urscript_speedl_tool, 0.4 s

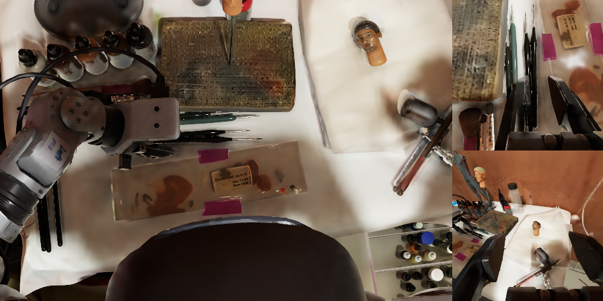R 281 521 109, -48 28 83, 87 8 48, 80. L -72 699 131, 64 77 -1, 3 -4 -100, 23. Camera 719, 0 99 16, 100 0 0

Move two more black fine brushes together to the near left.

speedl(in_tool([0.000, 0.000, 0.000, 0.00, 0.00, 0.00]), a=5) # right
rq_move(0) # right
speedl(in_tool([0.000, 0.000, 0.001, 0.00, 0.01, 0.00]), a=5) # left
rq_move(181) # left
